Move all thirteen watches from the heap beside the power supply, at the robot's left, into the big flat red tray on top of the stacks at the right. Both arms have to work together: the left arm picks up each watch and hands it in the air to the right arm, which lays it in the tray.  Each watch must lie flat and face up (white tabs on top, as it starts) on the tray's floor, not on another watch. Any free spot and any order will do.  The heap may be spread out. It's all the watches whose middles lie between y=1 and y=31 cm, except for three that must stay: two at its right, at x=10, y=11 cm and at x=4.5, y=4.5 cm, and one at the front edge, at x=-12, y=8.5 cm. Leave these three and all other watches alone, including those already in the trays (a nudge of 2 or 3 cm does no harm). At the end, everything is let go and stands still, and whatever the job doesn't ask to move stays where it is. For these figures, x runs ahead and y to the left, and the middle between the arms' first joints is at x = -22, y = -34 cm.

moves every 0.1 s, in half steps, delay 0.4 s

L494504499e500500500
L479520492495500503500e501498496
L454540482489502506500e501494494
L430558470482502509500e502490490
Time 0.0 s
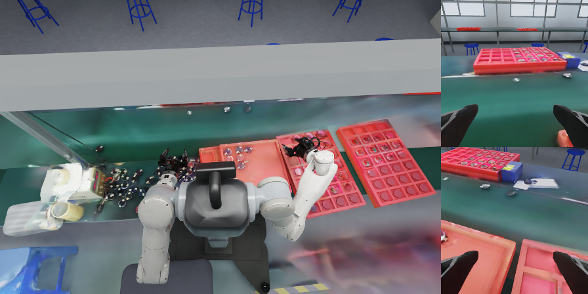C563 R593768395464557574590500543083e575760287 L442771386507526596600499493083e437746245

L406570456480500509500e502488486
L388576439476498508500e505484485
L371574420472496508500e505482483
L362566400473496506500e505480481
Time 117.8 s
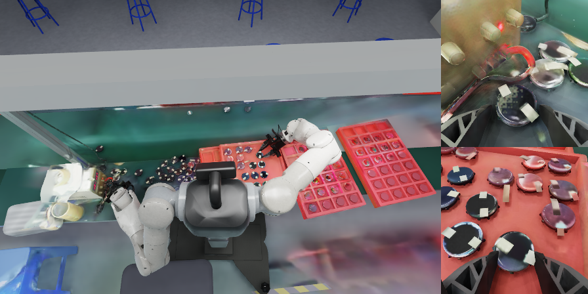C563 R559796389434571475464500593037e600695349 L352813346448571548568500573052e432753255

R500500500500502500516 L500500500500500500460
R500500500500502500516 L500500500500500500460
R500500498500500500514 L500500500500500500462
R502498500 L498500500500500500462
R502490500 L500488500500500500462
R502484500 L500478500
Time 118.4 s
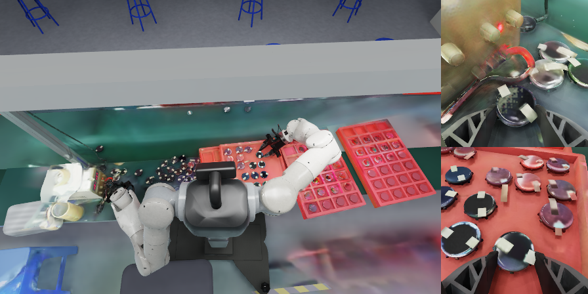C563 R558796389434571475465500594044e600694349 L352813346448571548568500573038e432753255

R502472500 L503452496
R504462499 L508434491
R486458500e518482477 L518426501504508503490
R465458500504500501500e518480477 L531428511503520505490
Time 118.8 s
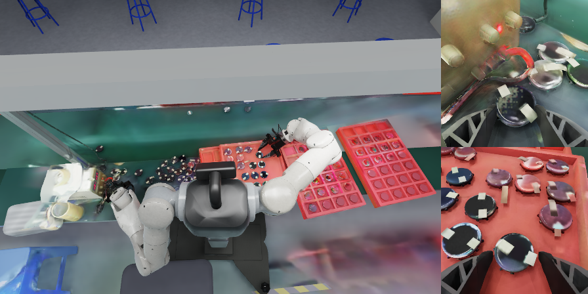C563 R559794390434571475465500594051e601693348 L352811347448571548568500573038e432753254

R437452502508500501500 L547436520503530507490e472446447
R423450501508500501500 L558438528505538509490e465434443
R419448499508498501500 L568446528503540509490
R421448501508498501500 L566446527505538509490
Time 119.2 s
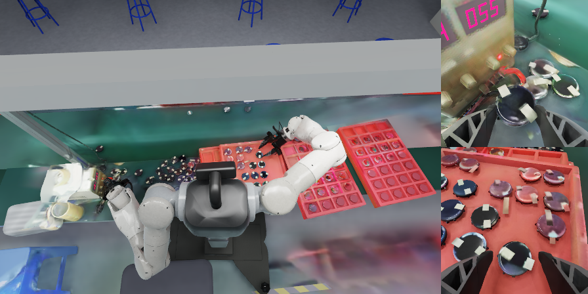C563 R557788389434571476465500594051e603690345 L355799346450570551571500570038e433750251

R418448503508498501500 L566442529505540507490
R418450503508498501500 L564444527503540507490
R419448501508498501500 L562442529505540509490
R419448501508498501500 L564444529505540509490
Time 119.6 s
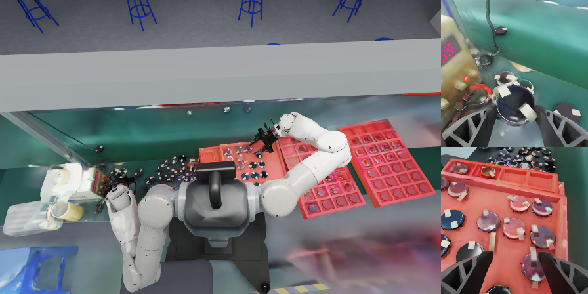C563 R543778390434572480466495594051e604685342 L367787352462566565587502549038e427739241

R419448501510498500500 L564444529505540509490
R419450501510500500500 L566444529505538509490
R419450501508498501500 L564444527505538509490
R419450501508498501500 L566442529505540509490
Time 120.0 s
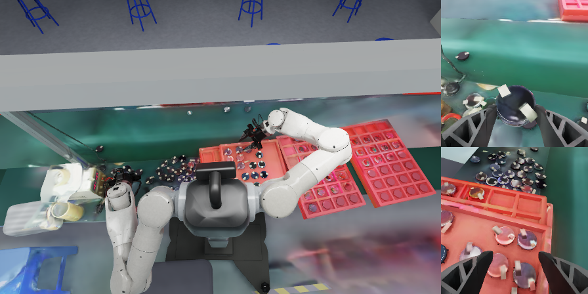C563 R527769390434573483466490593051e603680343 L380776358480562576597505522038e422729237

R421450501508498499500 L564444529505540509490
R421450499508498499500 L564444529505540507490
R419450499508498499500 L564446527505538509490
R419452499508498501500 L564444527505538509490e461500530
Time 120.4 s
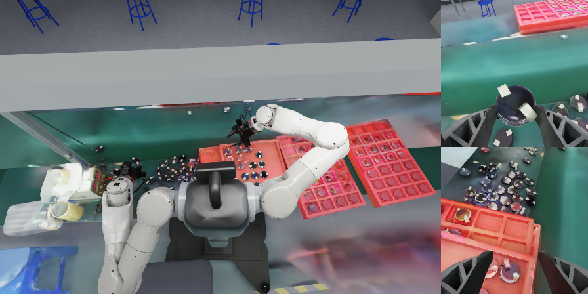C563 R511759391434574488466485593051e599675346 L394764365499558581599511494038e415722236

R419450499508498501500 L566444527505540507490e457502538
R421450497508500499500 L564442531507540507490
R419450497510500500500 L562444529507538509490
R420452495510498500500 L562444527507538509490
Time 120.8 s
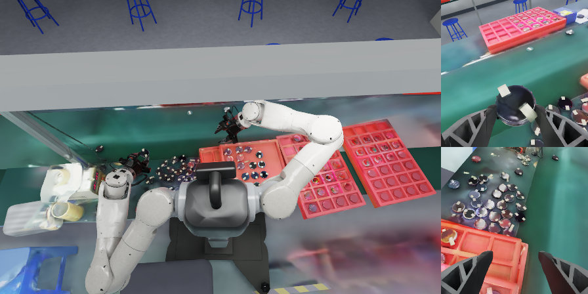C563 R495749391434575492466480592051e592669350 L408753370519557580593517466038e406718241

R422452493508498499500 L562444527505538507490
R422448495508500501500 L561444526505538507490
R422448493508500501500 L561444526507538509490
R420450491510498500500 L562444527507538507490
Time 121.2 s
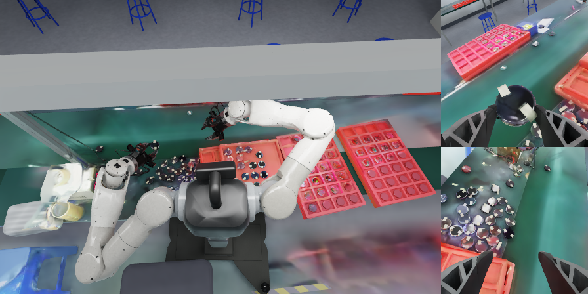C563 R479739391434575496466475591051e583664353 L422742376539555574578523441038e396717250

R429456490510498500500 L555450523505538507490e460476585
R439460490508500501500 L545456520505538507490e468472582
R455470492 L532466515503526505490
R465476492504500501500 L522478512502514502490
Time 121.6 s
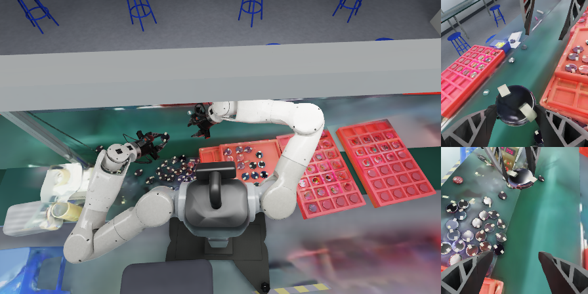C563 R461729389434575500466470589051e572658356 L438729382558555560553530421038e384711267

R478484496 L515488507502506502490
R487490496 L512492504
R494496499 L506494503
R496498499 L504496501
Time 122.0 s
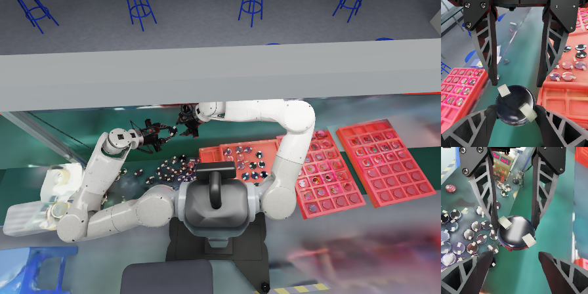C563 R452723387434575503466467588051e565655357 L445723384566556549536534413038e379706279

hold
hold
hold
hold
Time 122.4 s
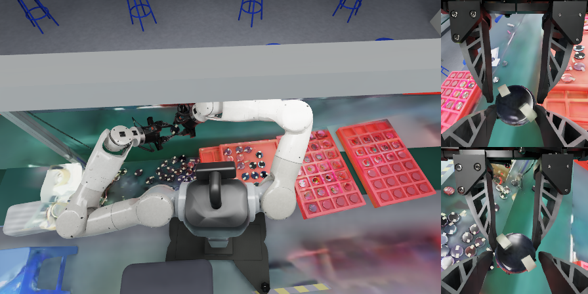C563 R450721386434575503466466588051e563654357 L447722385567557548534534412038e378705282

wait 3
R500498500500500500460
R500498502500500500460
R500500500500500500462
R500500500500500500462
R500500500500500500462
hold
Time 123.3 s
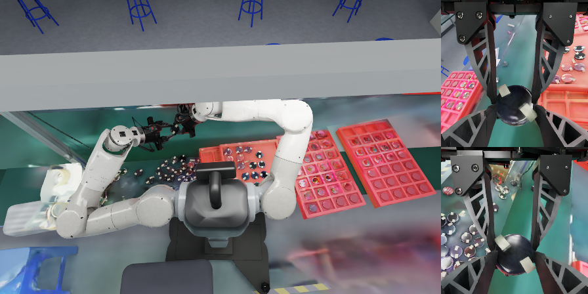C563 R449721387434575504466466588039e563654357 L447721385567557548534534413038e378704282

L498500500500500500520
L498500500500500500520
L498500500500500500518
hold
hold
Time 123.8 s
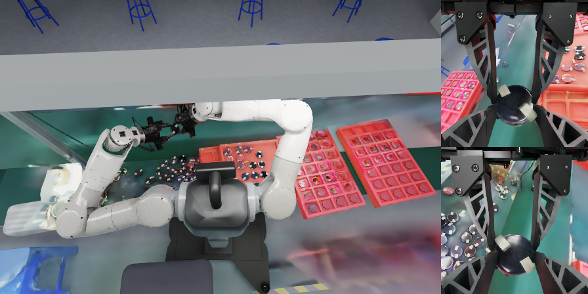C563 R449721387434575504466466588039e563654357 L447721385567557548534534413039e378704282

hold
R505500505e504502501
R518500515499500504490e518508501
R538500531497500508490e538518500
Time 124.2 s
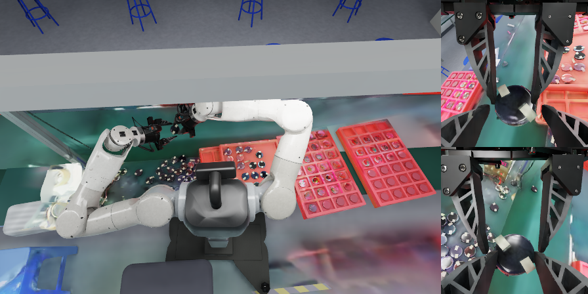C563 R449721387434575504466466588039e563654357 L447721385567557548534534412057e378704282

R562506545495502507490e555530501
R584514555494504509490e569540497
R606524558494504511490e583548489
R627540555492502511490e590556481
R646558547490502509490e596564471
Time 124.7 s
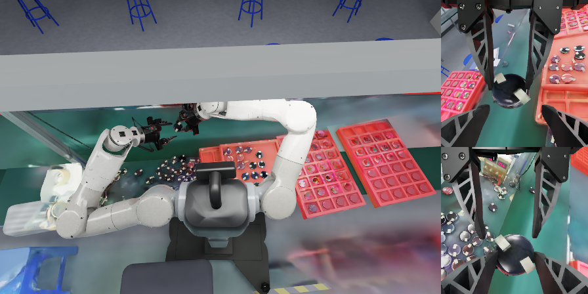C563 R454720390431573503467465588039e568657356 L447721385567557548534534413057e378705282

R664578535491504505490e598572458
R680596514489504502490e597574443
R688610489488504500490e591574428
R693624463486504498490e583572416
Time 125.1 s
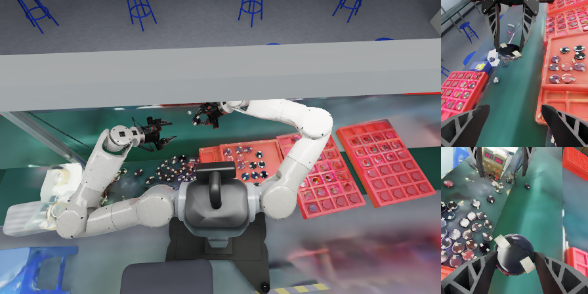C563 R481727403425567500470466589039e588668352 L447721385567557548534534413057e378705282

R689630434485502495490e572570407
R682634406481500493490e561564401
R669628384481500493490e548556394
R654620367479500490490e536546392
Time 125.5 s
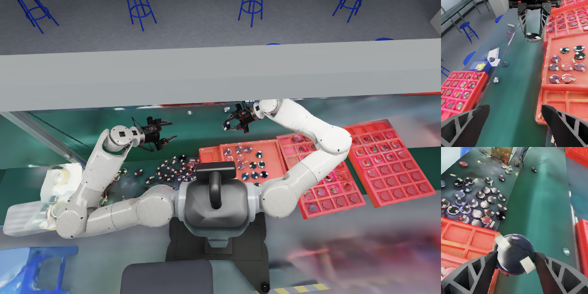C563 R519747401425566497471471591039e606683338 L447721385567557548534534413057e378705282

R633606356479498490490e525536399
R611588358481498493490e515526407
R591570367483498495490e507518418
R570554384485498495490e503514434
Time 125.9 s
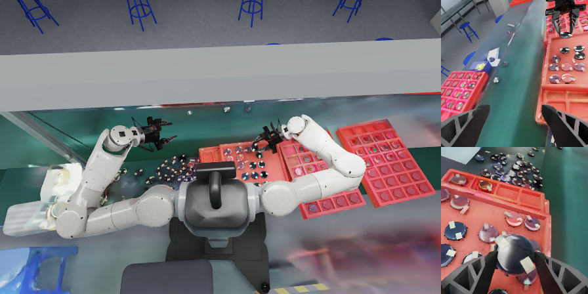C563 R550770383429569489469482593039e616693321 L447721385567557548534534413057e378705282

R547538413488498496490e500512451
R527520450492498499490e499506471
R510508479e500502490
R503502496
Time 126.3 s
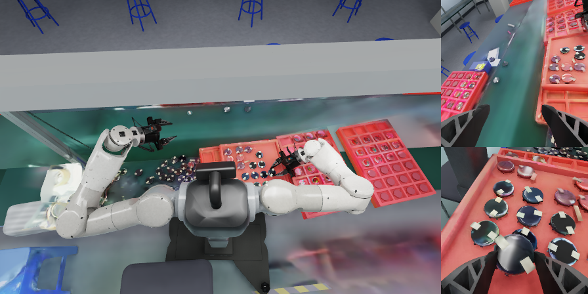C563 R572787355433571479466496594039e619698303 L447721385567557548534534413057e378705282

hold
hold
hold
L500500502e500500500
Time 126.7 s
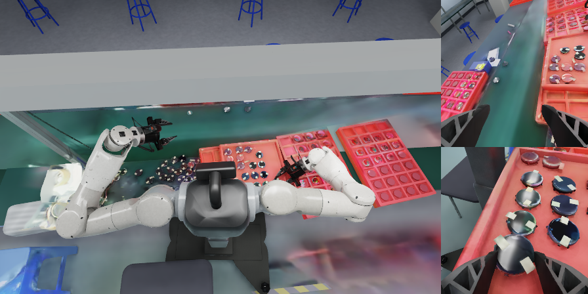C563 R577790346434570475465500594039e619700297 L447721385567557548534534413057e378705282

L499498508503498496500e500502500
L495496519503492492500e500504498
L489494529504488488500e501506496
L482492537507484485500e503508496
L476490545509480481500e503512494
L469490552510476479500e503514494
L460492556510472477500e503514494
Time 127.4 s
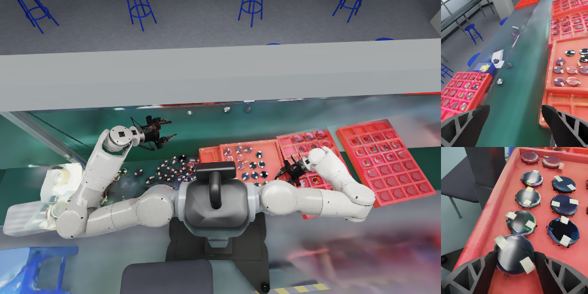C563 R577790346434570475465500594039e619700297 L446720388567553552539535415057e378705281

L447494560510466475500e505516495
L437500561509462473500e505518495
L427504559507460473500e505518495
L414514557505456470500e505520497
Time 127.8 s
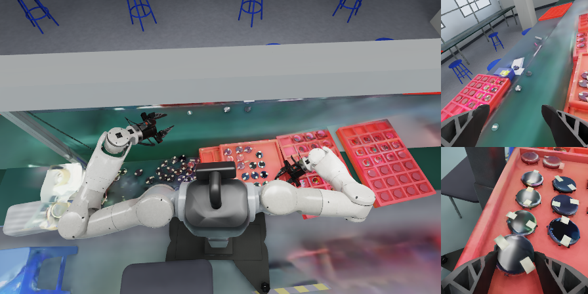C563 R577791346434570475465500594039e619700297 L439718400563538568559533426057e379708280

L402524553505452470500e507522495
L394538543501450472500e507524497
L387550534499448471500e507524497
L381566523497444471500e508524499
